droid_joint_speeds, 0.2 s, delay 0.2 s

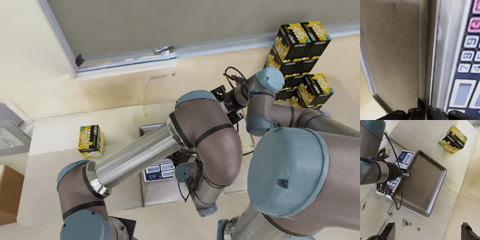R joints 89 -83 128 -145 -65 44, 491 -75 512, 20 40 -90, 69 59 42, 88. L joints 32 -22 116 -152 -48 -191, 436 116 137, 40 67 -63, -72 -19 -67, 5. Camera -53 23 1322, 52 5 -85, 9 -100 0

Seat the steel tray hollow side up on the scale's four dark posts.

[0.00, 0.00, 0.00, 0.00, 0.00, 0.00, 0.00, 0.00, 0.01, 0.01, -0.02, 0.00, 0.00, 1.00]
